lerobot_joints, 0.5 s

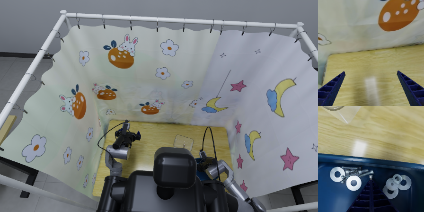R joints 5 -54 20 -119 -36 59 -75, 288 -292 23, 39 15 -91, 34 -94 -1, 2. L joints -8 9 8 -138 15 84 91, 437 226 241, 81 -11 -58, -13 -99 1, 103. Camera -122 40 1386, 56 0 -83, 4 -100 3
{"right_j1.pos": 5.0, "right_j2.pos": -54.3, "right_j3.pos": 19.8, "right_j4.pos": -118.9, "right_j5.pos": -36.4, "right_j6.pos": 58.6, "right_j7.pos": -75.0, "right_grip.pos": 2, "left_j1.pos": -7.7, "left_j2.pos": 8.8, "left_j3.pos": 8.0, "left_j4.pos": -138.5, "left_j5.pos": 14.7, "left_j6.pos": 83.6, "left_j7.pos": 91.2, "left_grip.pos": 100}

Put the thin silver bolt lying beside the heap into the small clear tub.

{"right_j1.pos": -2.0, "right_j2.pos": -56.3, "right_j3.pos": 16.1, "right_j4.pos": -129.1, "right_j5.pos": -40.4, "right_j6.pos": 73.8, "right_j7.pos": -67.2, "right_grip.pos": 0, "left_j1.pos": -7.7, "left_j2.pos": 8.8, "left_j3.pos": 8.0, "left_j4.pos": -138.5, "left_j5.pos": 14.7, "left_j6.pos": 83.6, "left_j7.pos": 91.2, "left_grip.pos": 100}
